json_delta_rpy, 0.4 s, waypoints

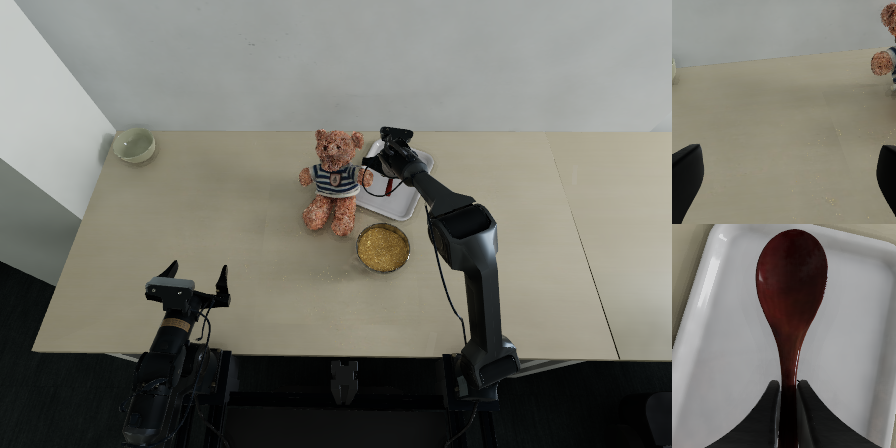R 520 -149 81, 46 -10 -88, -20 -98 1, 9. L 179 294 181, 95 -2 -31, -5 -99 -10, 100. Camera -96 -18 920, 47 2 -88, 2 -100 -2

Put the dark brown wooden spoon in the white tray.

{"right": {"position": {"x": 15.9, "y": -5.3, "z": -53.3}, "rotation": {"roll": -0.4, "pitch": -0.2, "yaw": -0.8}, "grip": 0.00}}
